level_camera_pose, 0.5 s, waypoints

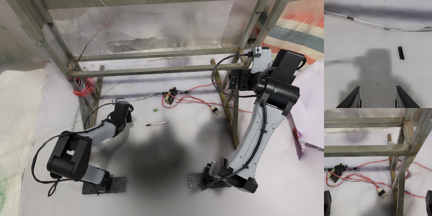R 287 488 436, -4 57 82, 100 0 4, 98. L -235 853 488, -16 70 70, 98 2 20, 35. Camera 927, -1 85 52, 100 2 0
R572622359496557582600500504098 L441713372484570570598502520035

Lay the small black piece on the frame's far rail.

L447717379478559578597501526035
